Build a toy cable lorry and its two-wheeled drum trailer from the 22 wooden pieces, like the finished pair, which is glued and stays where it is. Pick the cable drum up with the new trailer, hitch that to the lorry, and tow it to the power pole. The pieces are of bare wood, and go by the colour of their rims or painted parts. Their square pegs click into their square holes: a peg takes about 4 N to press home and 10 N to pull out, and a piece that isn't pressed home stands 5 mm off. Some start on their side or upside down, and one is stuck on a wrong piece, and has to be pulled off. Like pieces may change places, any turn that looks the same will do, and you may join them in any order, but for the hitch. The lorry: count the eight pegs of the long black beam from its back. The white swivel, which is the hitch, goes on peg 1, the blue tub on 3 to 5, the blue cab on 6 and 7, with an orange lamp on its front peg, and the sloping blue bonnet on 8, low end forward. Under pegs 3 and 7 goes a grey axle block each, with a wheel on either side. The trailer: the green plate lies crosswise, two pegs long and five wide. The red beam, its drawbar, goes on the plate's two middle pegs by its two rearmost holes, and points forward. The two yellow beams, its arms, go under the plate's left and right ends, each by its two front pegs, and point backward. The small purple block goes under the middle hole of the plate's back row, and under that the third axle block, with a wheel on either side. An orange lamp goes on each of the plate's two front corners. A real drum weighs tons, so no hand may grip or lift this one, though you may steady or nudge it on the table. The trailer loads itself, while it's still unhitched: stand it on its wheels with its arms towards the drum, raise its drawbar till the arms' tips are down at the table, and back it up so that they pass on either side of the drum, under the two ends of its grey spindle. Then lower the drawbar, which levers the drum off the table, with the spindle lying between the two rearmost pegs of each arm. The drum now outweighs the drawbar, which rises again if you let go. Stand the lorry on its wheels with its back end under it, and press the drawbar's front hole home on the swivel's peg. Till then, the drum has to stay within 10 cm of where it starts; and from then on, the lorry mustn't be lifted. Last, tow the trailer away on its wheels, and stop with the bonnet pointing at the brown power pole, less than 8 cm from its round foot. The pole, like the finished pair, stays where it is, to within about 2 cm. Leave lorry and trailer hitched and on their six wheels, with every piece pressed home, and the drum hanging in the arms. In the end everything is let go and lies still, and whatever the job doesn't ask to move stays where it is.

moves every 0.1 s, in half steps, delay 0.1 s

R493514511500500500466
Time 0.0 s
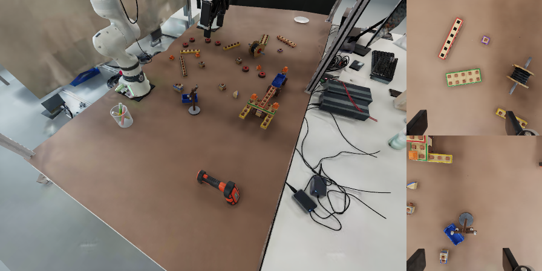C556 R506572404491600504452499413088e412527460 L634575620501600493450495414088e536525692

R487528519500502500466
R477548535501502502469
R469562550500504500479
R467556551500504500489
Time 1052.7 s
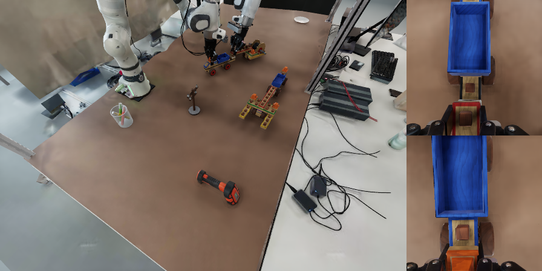C556 R509673521503600502551500414032e424531483 L549669544471594482447500585032e546544655

R487526497 L497498503
R487526497 L497498503
R487526497 L497498503
R487526497 L498498504
R487526497 L498498504
R487526497 L498498504
R487526497 L498500504
R487526497 L498500504
R487526497 L498500504
R487526497 L498500504
R487526497 L498500504
R487526497 L498500504
R487526497 L498500504
R487526497 L498500504
R487526497 L498500504
R487526497 L498500504
R487526497 L498500504
R487526497 L498500504
R487526497 L498500504
R487526497 L498500504
R487526497 L498500504
R487526497 L498500504
R487526497 L499500506
R487526497 L499498506
R487526497 L498498507
R487526497 L498498507
R487526497 L498498507
R487526497 L499498506
R487526497 L499498506
R487526497 L499498506
R487526497
R487526497
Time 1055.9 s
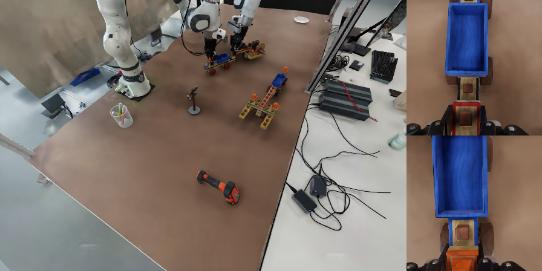C556 R509673521503600502551500414032e424531483 L548669546471594483447499585032e546544655

R487526497
R487526497
R487526497
R487526497
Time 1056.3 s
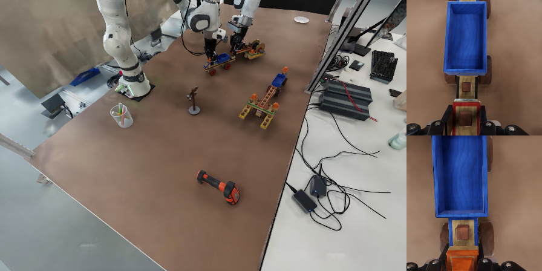C556 R509673521503600502551500414032e424531483 L549669546472594483447499585032e546544656

R487526497 L499498496
R487526497 L499498496
R487526497 L499498496
R487526497 L499498496
R487526497 L499498496
R487526497 L499498496
R487526497 L499500496
R487526497 L499500496
R487526497
R487526497
R487526497
R487526497
R487526497
R487526497
R487526497
R487526497
R487526497 L500502497
R487526497 L502502496
R487526497 L500502497
R487526497 L500502497
R487526497 L500502497
R487526497 L500502497
R487526497 L500502497
R487526497 L500502497
R487526497 L500502497
R487526497 L500502497
R487526497 L500502497
R487526497 L500502497
R487526497 L500502497
R487526497 L500502497
R487526497 L500502497
R487526497 L502502496
R487526497 L502502496
R487526497 L500502497
R487526497
R487526497
R487526497
R487526497
R487526497 L503500497
R487526497
R487526497
R487526497
R487526497
R487526497
R487526497
R487526497
R487526497
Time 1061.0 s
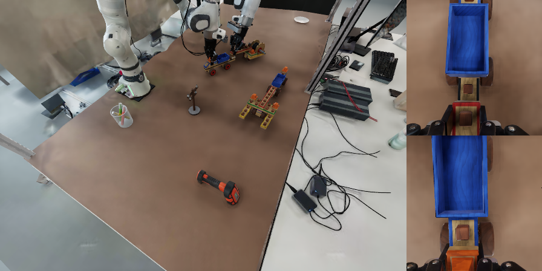C556 R509673521503600502551500414032e424531483 L549669545471594482447499585032e546544655

R487526497
R487526497
R487526497
R487526497
R487526497 L503502500
R487526497
R487526497
R487526497 L500502500500500497490
R487526497 L500504500
R487526497 L499504498
R487526497 L499504498
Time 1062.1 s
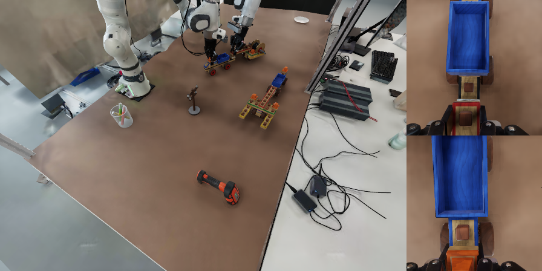C556 R509673521503600502551500414032e424531483 L549669545471594482447500585032e546544655

R487526497 L500504500502500496490
R487526497 L502506499
R487526497 L502506499
R487526497 L500506500502498496490
